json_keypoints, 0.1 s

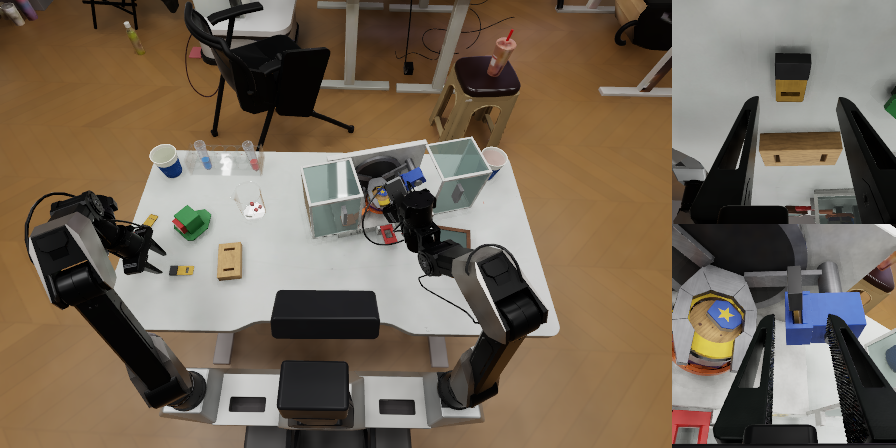R 442 -200 168, 96 5 -29, 19 -86 48, 30. L 288 420 59, 1 -28 -96, 100 5 0, 45. Camera -93 -26 896, 51 -1 -86, 0 -100 1
{"right": {"points": [326.9, -205.9, 203.0, 437.0, -179.0, 156.4, 446.2, -221.8, 180.2]}, "left": {"points": [286.3, 453.6, 174.3, 320.5, 421.3, 59.2, 255.2, 418.1, 59.3]}}

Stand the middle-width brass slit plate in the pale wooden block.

{"right": {"points": [326.8, -205.9, 202.9, 437.0, -179.1, 156.4, 446.2, -221.7, 180.0]}, "left": {"points": [285.2, 445.2, 155.5, 320.4, 413.0, 40.5, 254.2, 410.2, 40.1]}}
